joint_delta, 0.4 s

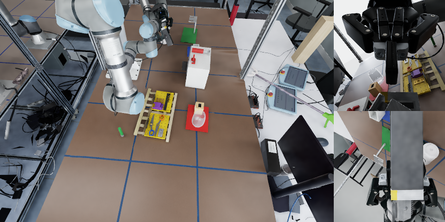R joints 19 -61 115 -28 96 -201, 299 68 391, 18 94 -30, -86 0 -50, 0. L joints -26 -105 -112 -168 -100 19, 332 60 316, 20 -91 -36, -87 1 -50, 43. Camera 422 -1125 1014, -3 57 -82, 100 8 1

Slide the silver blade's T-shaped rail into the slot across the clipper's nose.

R500500500501500500501 L500499500500500500459
